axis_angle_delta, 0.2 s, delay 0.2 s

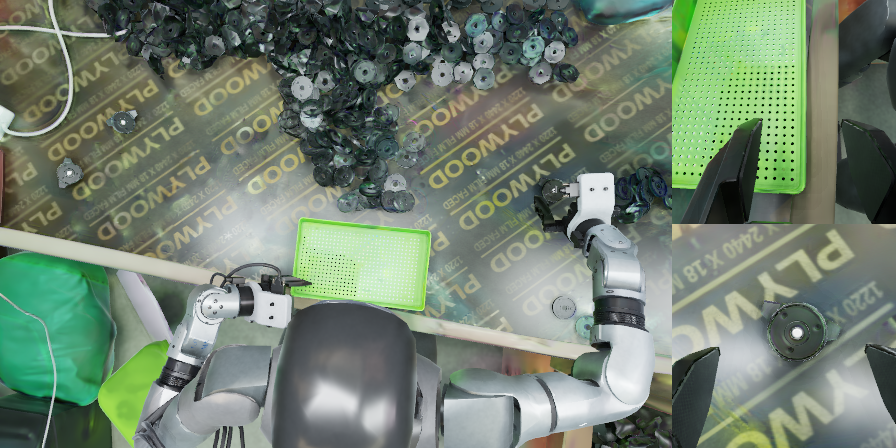R 311 -337 55, 61 9 -79, 14 -99 -1, 80. L 82 97 72, 9 -79 -60, -99 -3 -11, 46. Camera 144 13 851, 10 6 -99, 12 -99 -5

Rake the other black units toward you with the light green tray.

right position: 0.0 0.0 0.0; rotation: 0.59 -0.52 0.62 0.1; gripper: 8.1
left position: 0.1 -1.3 -4.1; rotation: 0.68 -0.05 -0.73 0.7; gripper: 2.8
